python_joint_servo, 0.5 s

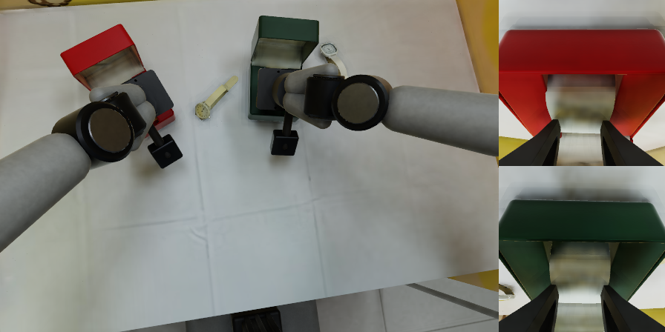R joints -58 23 -87 -82 -61 -4 -52, 478 -36 50, 42 -5 -91, 13 99 0, 35. L joints -54 48 -82 -90 -60 -1 -48, 472 229 51, 38 19 -90, -44 90 0, 32. Camera 262 121 627, 12 -14 -98, -12 -98 13
right.servo_j([-1.013, 0.393, -1.522, -1.437, -1.068, -0.075, -0.913])
right.gripper.move(0.035)
left.servo_j([-0.945, 0.837, -1.424, -1.573, -1.039, -0.026, -0.841])
left.gripper.move(0.032)

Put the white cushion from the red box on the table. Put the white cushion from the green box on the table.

right.servo_j([-1.046, 0.428, -1.519, -1.488, -1.039, -0.076, -0.931])
right.gripper.move(0.029)
left.servo_j([-0.972, 0.869, -1.429, -1.612, -1.022, -0.033, -0.849])
left.gripper.move(0.027)
